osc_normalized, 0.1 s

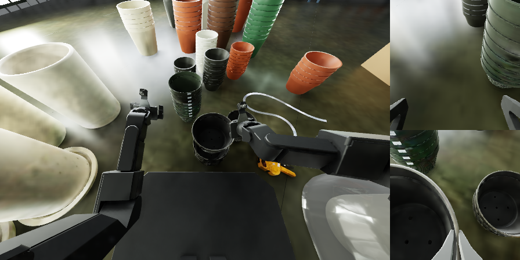R 506 -149 327, 68 16 -71, 22 -97 -1, 5. L 612 263 330, 85 7 -52, 0 -99 -14, 99. Base. Camera 218 24 768, 50 1 -86, 1 -100 -1

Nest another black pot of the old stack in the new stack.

[-0.007, -0.012, 0.009, 0.000, 0.000, 0.000, 1.00, 0.000, 0.000, 0.000, 0.000, 0.000, 0.000, -0.98, 0.000, 0.000, 0.000]
